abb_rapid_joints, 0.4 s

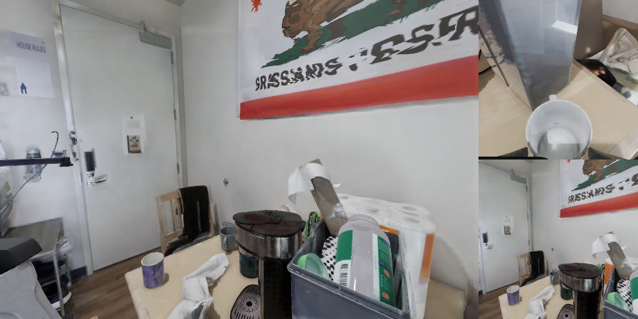R joints -37 118 55 39 -4 -1, 418 -298 64, 77 -49 -40, -54 -84 -1, 73. Camera 276 -463 562, 62 77 -13, 78 -63 -1
MoveAbsJ [-36.7,117.7,54.8,39.0,-4.0,-1.3], vmax, fine, tool0;
g_MoveTo 72.7;

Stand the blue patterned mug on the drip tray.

MoveAbsJ [-37.1,101.7,47.1,31.6,-4.6,-1.6], vmax, fine, tool0;
g_MoveTo 73.3;
